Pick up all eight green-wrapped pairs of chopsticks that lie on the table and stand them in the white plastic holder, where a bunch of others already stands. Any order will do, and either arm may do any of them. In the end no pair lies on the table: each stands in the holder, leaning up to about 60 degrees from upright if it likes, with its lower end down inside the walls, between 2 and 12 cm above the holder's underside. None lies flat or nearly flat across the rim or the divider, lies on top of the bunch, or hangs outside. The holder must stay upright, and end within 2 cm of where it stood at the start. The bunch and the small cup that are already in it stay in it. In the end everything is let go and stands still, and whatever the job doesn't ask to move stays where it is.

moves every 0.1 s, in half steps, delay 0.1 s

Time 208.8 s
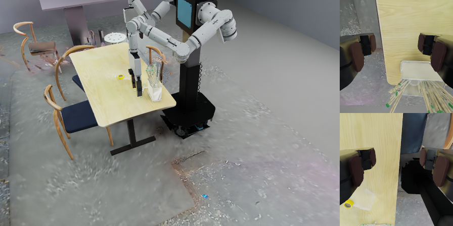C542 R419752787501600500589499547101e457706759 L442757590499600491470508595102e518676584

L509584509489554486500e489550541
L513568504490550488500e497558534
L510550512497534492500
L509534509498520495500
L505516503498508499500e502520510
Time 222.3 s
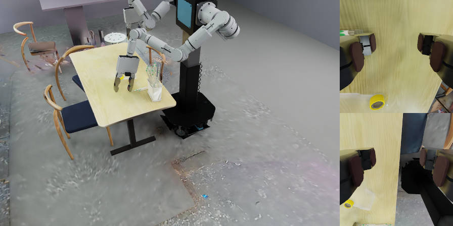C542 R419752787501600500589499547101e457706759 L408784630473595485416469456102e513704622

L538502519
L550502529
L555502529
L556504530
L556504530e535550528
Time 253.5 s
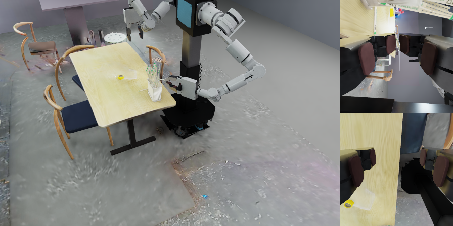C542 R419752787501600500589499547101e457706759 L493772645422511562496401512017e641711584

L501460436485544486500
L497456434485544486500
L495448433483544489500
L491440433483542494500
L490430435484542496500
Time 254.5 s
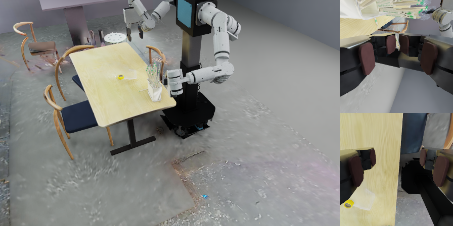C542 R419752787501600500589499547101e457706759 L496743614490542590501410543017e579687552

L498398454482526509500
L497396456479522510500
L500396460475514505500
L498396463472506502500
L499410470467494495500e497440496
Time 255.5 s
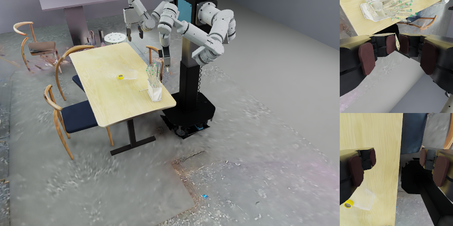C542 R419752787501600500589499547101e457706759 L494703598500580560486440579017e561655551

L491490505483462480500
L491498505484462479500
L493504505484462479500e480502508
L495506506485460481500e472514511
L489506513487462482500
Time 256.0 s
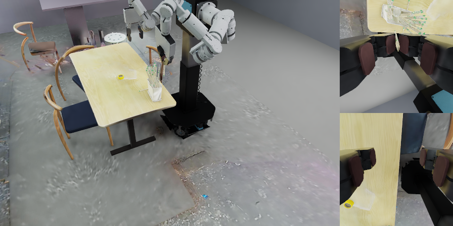C542 R419752787501600500589499547101e457706759 L491701597496589544444461573017e558654552

L493518510487460480500
L493522510488462483500
L493526510490466484500e463528517
L496528512493476488500e457544519
L497528519499490493500
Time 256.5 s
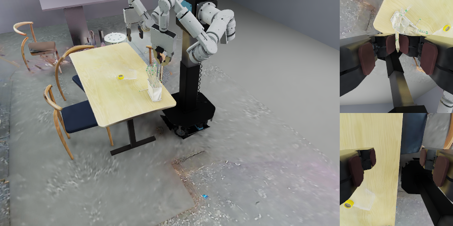C542 R419752787501600500589499547101e457706759 L487706599496594533416479550017e552656554

L504516511
L505506503
L506502501
L506502501
L505500503
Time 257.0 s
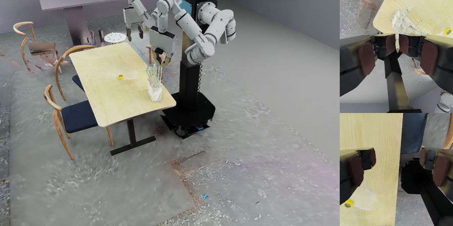C542 R419752787501600500589499547101e457706759 L487709600497595532414481547017e549659556

L507500504
L504502500
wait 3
L497504505504500502500
L495506511510498503500
L493516514514498503500
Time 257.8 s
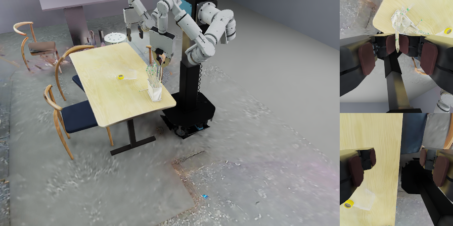C542 R419752787501600500589499547101e457706759 L487710601497594534414480547017e550661555

L491524518517500502500e498558508
L494540517511500501500e491564513
L495550520
L497554514
L497556514
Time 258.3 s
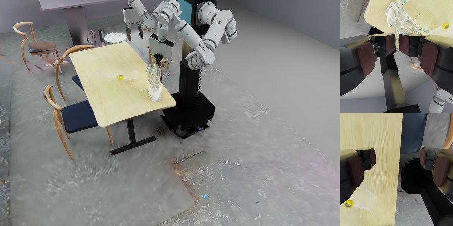C542 R419752787501600500589499547101e457706759 L485718606495591542414475545017e551673556

L498558517
L498558517
L499554515
L499548515e505538509
L499538511
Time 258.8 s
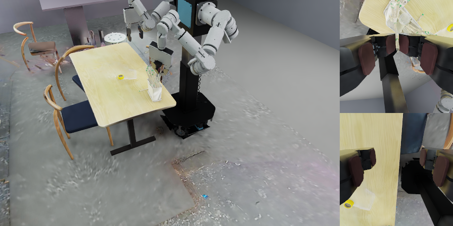C542 R419752787501600500589499547101e457706759 L484733609495591542414475544017e553682558

L500530509
L500516504
L501506503
hold
hold
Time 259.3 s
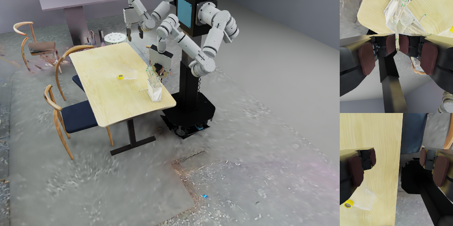C542 R419752787501600500589499547101e457706759 L484737611495591542414475544017e554686559

hold
hold
L500500500500500500510
L500500500500500500510
L501498498500500500508
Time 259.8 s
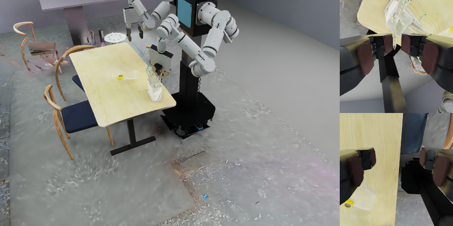C542 R419752787501600500589499547101e457706759 L484737611495591542414475544022e554686559

L500498500500500500511
L500484496
L502466492500500500506
L504444488
L504426484
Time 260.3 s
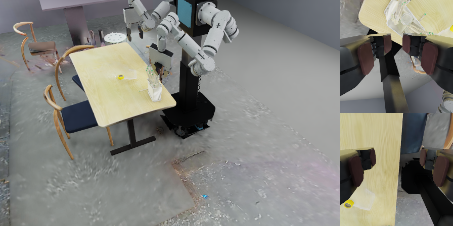C542 R419752787501600500589499547101e457706759 L484734610496591542414475545029e552683559

L479420488497492496518
L459420493495486493519
L422442508489478490540
L393466518486468488540
L385480526485466490534e396458576
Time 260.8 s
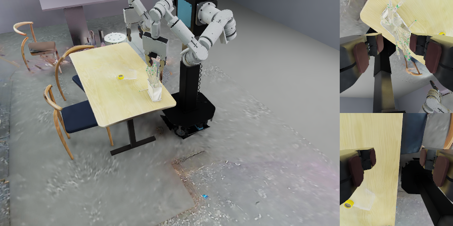C542 R419752787501600500589499547101e457706759 L473717609496593537407483533076e539667563

L384486523483466494520e402468585
L385496530483466498507
L386504528482466500500
L395526531480464499500
L403540539479462498500e431508604
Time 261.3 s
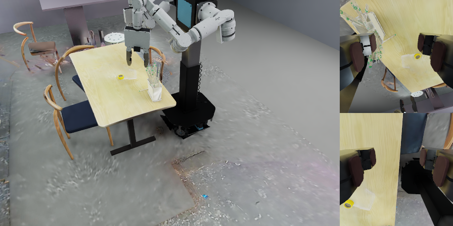C542 R419752787501600500589499547101e457706759 L442716614490598519401490501101e518659583

L419562547479462497500e434524615
L434578561481462493500
L451592558481464493500
L456596557480468495500
L470606552484472496500
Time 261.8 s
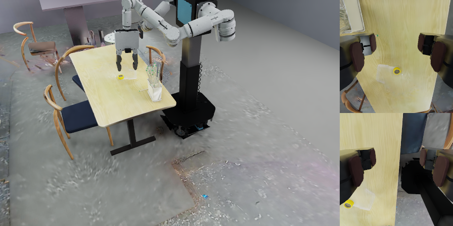C542 R419752787501600500589499547101e457706759 L422734626491599496406490467102e504662609

L480608550485476499500
L492616543487484503500
L502618541492490507500e513610538
L514610525496498509500e529630510
L522600522500506509500
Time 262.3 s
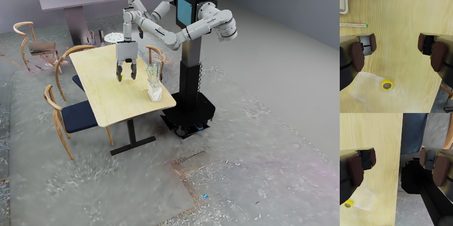C542 R419752787501600500589499547101e457706759 L418763636489598483414482453102e502679623

L519570507501506507500
L517546502502504505500e530570497
L509522500e518542509
L504508504
hold
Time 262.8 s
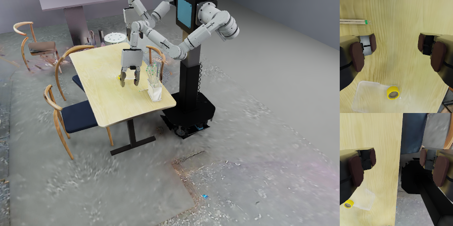C542 R419752787501600500589499547101e457706759 L421776637483597483414477455102e510698621

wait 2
L500508487
L498516472499500497500
L498526463
L500532464499500497500e509514495
L501532476e510518503
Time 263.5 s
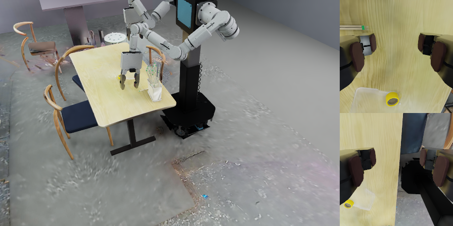C542 R419752787501600500589499547101e457706759 L421779633484597483413478455102e510698620

L504532488
L504522496
L505514503
L513506506
L520502510
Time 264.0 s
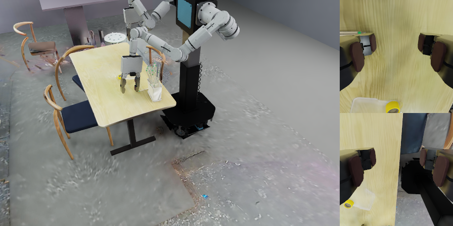C542 R419752787501600500589499547101e457706759 L421786630485597483413478456102e512702620

L527502518
L533502523e517534520
L538502528e521538526
L543504535
L541504534
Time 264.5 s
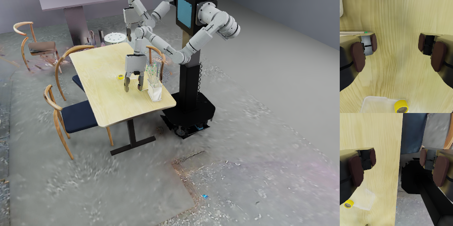C542 R419752787501600500589499547101e457706759 L429785634484597482413478456101e516709623

L540504531
L532502525e519530529
L526504520e517528533
L517504515
L506500505
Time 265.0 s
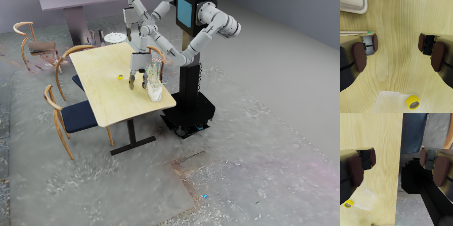C542 R419752787501600500589499547101e457706759 L437785640484597482413477456101e520716628

L502488501
L500476500
L499472502e492492516
L499472502e492492516
L499484502
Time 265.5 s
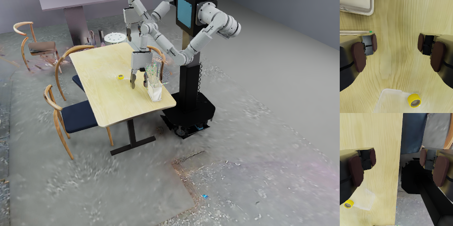C542 R419752787501600500589499547101e457706759 L439783642486597483413479455102e520716629

L500496500
hold
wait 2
L499490515504498500500
L500478531507496499500
L511458563518496500500
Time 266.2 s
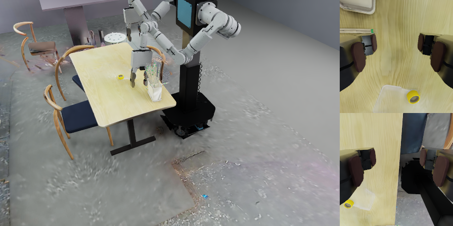C542 R419752787501600500589499547101e457706759 L439780644486598484413480454102e519715631

L523442589527494500500
L535430591535502497500
L546422587540510495500
L554416567544518497500
L558412553546528498500
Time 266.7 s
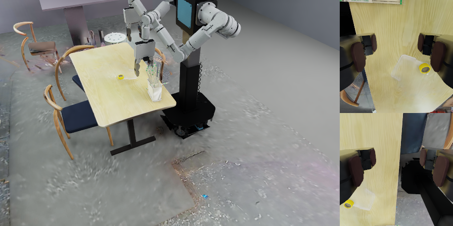C542 R419752787501600500589499547101e457706759 L449763665489598514411497454102e517713636

L562416533546534502500e502496450
L562418519546540507500e510502431
L564426496544542515500
L563430491547540523500
L561440481546538529500e553536419
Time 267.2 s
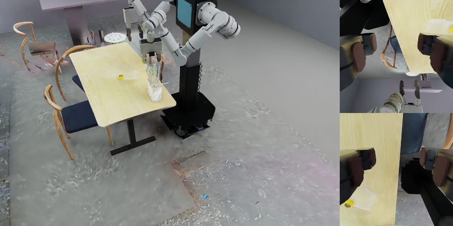C542 R419752787501600500589499547101e457706759 L466741672496582557401502490102e521714625

L560446474546536534500e564540411
L562462464545530540500
L559468467544526546500
L556484468541518552500
L555494469542510554500e604570502
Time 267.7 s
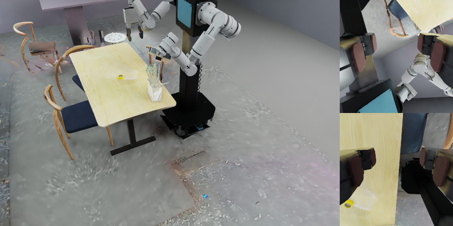C542 R419752787501600500589499547101e457706759 L481729666493550586409461515102e538726612

L553518475541498556500e622578533
L550536480539486557500
L545564500533474550500
L536588513529464541500
L528606529522456529500
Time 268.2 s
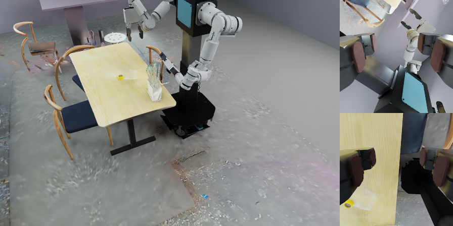C542 R419752787501600500589499547101e457706759 L494737663468510594445417490102e568743627

L518616540517452515500
L513616546511450505500
L508614546506448501500e601470648
L506610538498444499500e595450652
L509606536493440496500
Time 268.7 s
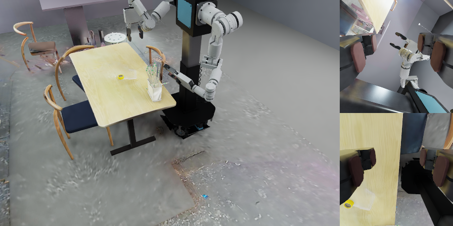C542 R419752787501600500589499547101e457706759 L496767672429496570469412463102e597742665

L506588519485436499500
L513574511478436500500e685392578
L514554498469440500500e648396553
L514542489462444499500
L505522476462452501500
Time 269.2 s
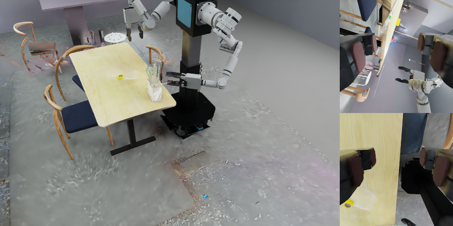C542 R419752787501600500589499547101e457706759 L496786672402503518492403476102e632720690

L498512468462458499500e534470508
L490504475474474498500e521488497
L487504491487488498500
L490500493494494499500
Le505502494
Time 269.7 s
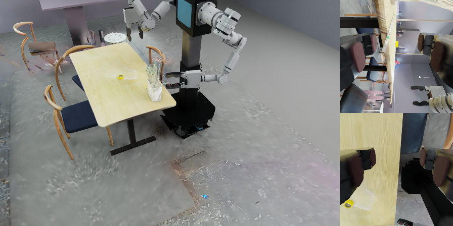C542 R419752787501600500589499547101e457706759 L494787665400503491497400501102e638714693

Le509502491
hold
hold
hold
L496508500500500500477
L489516499500500500477
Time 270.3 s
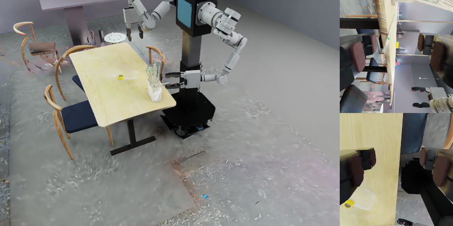C542 R419752787501600500589499547101e457706759 L493788665401504490496400500087e639714692

L486520497500500500477e505526467
L484520496500500500480e511530456
L487518503500502500485
L491512500499500502483
L496506500500500500492e512514470
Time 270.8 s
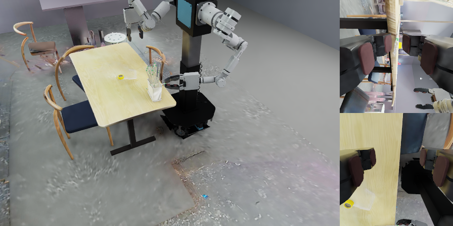C542 R419752787501600500589499547101e457706759 L491793665401504490496400500034e640719686

L498502499500500500491e526510461
L502500505500502500496
hold
hold
Le516510468
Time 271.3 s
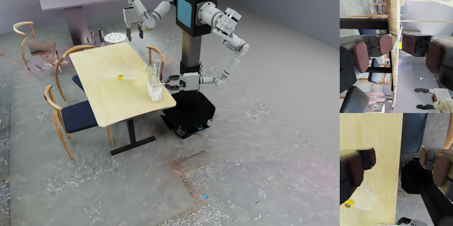C542 R419752787501600500589499547101e457706759 L490794664401504490496400501017e641721682

Le519510462
L499500506
L496496507
L496494509
L495486511
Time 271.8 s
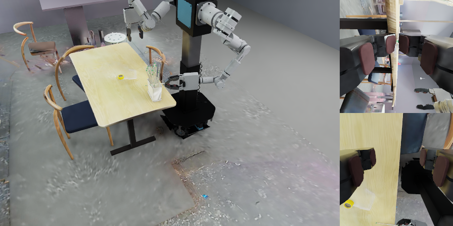C542 R419752787501600500589499547101e457706759 L490793665401503490496400501016e643722679

L495476511
L496484507e517498484
L500496504e512504479
hold
hold
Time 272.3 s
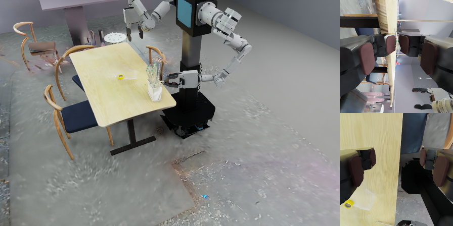C542 R419752787501600500589499547101e457706759 L488789667401503490497400501016e645720679

hold
hold
hold
hold
hold
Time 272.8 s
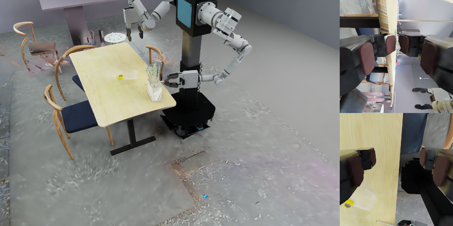C542 R419752787501600500589499547101e457706759 L489789667401503490497400501016e646720678

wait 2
L500498500
L500496500
L500490500
L498484499
L500482500
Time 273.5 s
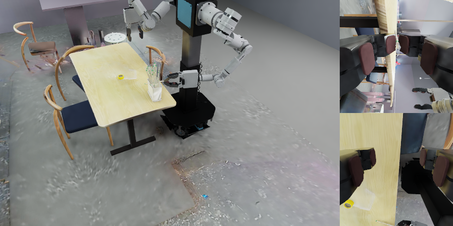C542 R419752787501600500589499547101e457706759 L488788667401503490496400501016e646720678

L502482501
L500490500
hold
hold
hold
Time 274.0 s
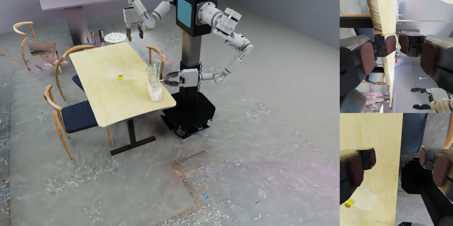C542 R419752787501600500589499547101e457706759 L488786667401503490496400501016e648718678

L500498500
L500494500
L500492500
L500492500
L500494500
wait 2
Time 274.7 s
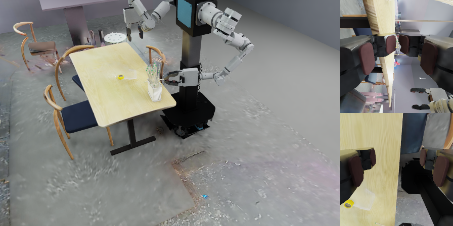C542 R419752787501600500589499547101e457706759 L488784666401503490497400501016e649718677

hold
L504496493499510502500
L506490487499518502500
L512484481496530504500
L511476474493538510500
L510476462492544507500
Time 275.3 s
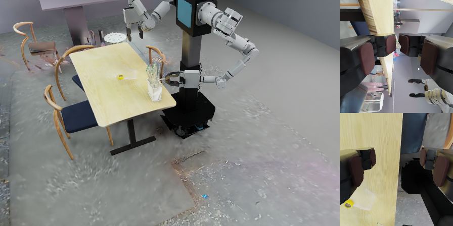C542 R419752787501600500589499547101e457706759 L491782665400501507499400502016e654720657

L509474455491548505500
L507470450488550496500
L506470447488548492500e470460282
L505468445487548489500e447442295
L503470439487548487500
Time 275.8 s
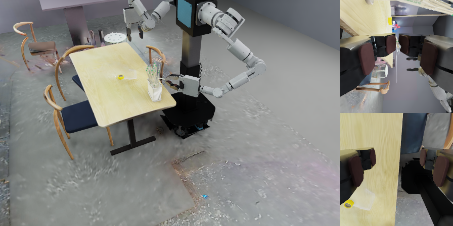C542 R419752787501600500589499547101e457706759 L493775651412505547499400508016e650717603

L502466436484546488500
L501466436484544488500
L500462437487544487500
L499458435487544485500
L495450433486542488500
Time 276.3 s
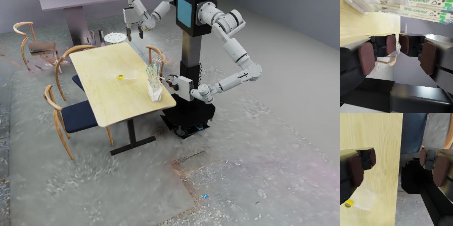C542 R419752787501600500589499547101e457706759 L494765637441521578491402520016e625699564

L491444433484542492500
L491436437484544496500
L487428440483542503500
L486420442484540505500
L490416444484538505500
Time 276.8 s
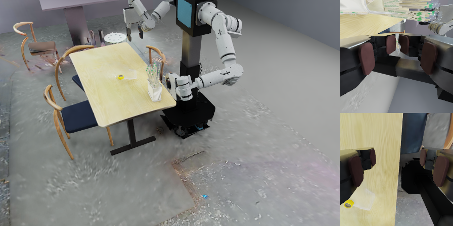C542 R419752787501600500589499547101e457706759 L496751620478537590496407537016e592691553

L492410449483534507500
L493406452485532508500
L496402454482526509500
L496398458478520509500
L500400460472514506500
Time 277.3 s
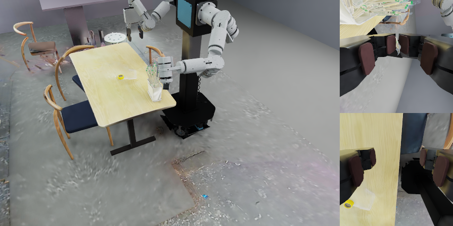C542 R419752787501600500589499547101e457706759 L496731608500548588511413548016e565679552

L498400463470508503500e470430501
L497412470467494490500e487440500
L490424479464480482500
L491446487467472481500
L491462491472468484500
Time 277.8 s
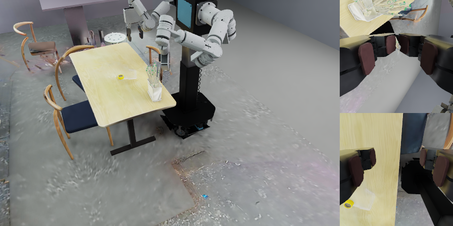C542 R419752787501600500589499547101e457706759 L495706599503573568501432573016e559659551

L492478494476464481500e499496502
L490488497478462476500e481508506
L486496506481462480500
L488500505481462480500
L487504503482462482500e481506506
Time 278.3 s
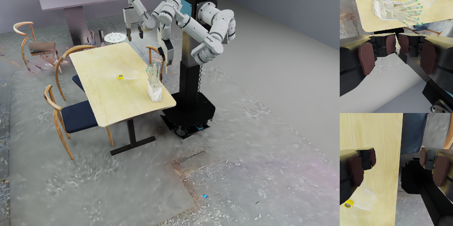C542 R419752787501600500589499547101e457706759 L493702599499585552460452578016e560655551

L484508505481460484500e470518512
L483514512484460483500
L488520512485458481500
L487526513487460480500e466520514
L487530513491462482500e456534521
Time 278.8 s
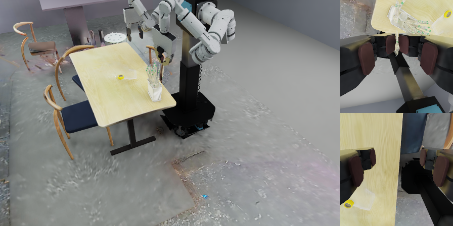C542 R419752787501600500589499547101e457706759 L489705600497593537425474560016e555655553

L488530516495476488500
L492528512497488492500
L496516504498494495500e479520512
L499504502e484516510
L498500504
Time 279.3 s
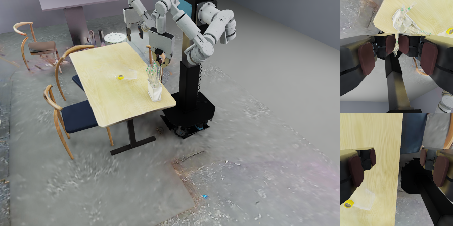C542 R419752787501600500589499547101e457706759 L487711602499595532414483548016e548660556

hold
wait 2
L497510510500500504500
L496520518499500506500
L496538518e494546508
L495550515e489556513
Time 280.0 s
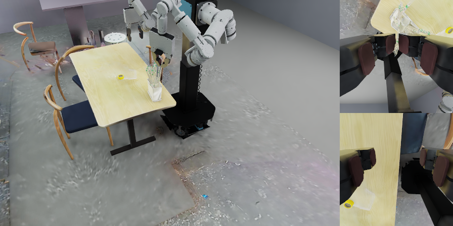C542 R419752787501600500589499547101e457706759 L486714604497595532414481548016e549664556

L496554518
L496552516
L496554516
L496558516
L498554513e502546510
